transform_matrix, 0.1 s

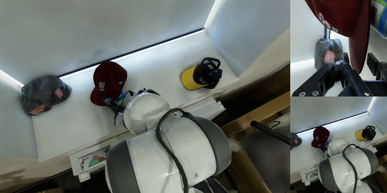R 607 -118 69, 91 23 -34, -35 -1 -94, 36. Camera 224 -66 900, 30 -26 -92, -66 -75 0
matrix: 0.218 -0.350 0.911 0.607 -0.973 -0.009 0.230 -0.118 -0.072 -0.937 -0.343 0.069; gripper: 0.036

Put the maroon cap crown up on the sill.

matrix: 0.218 -0.351 0.911 0.607 -0.973 -0.009 0.230 -0.118 -0.072 -0.936 -0.344 0.069; gripper: 0.032
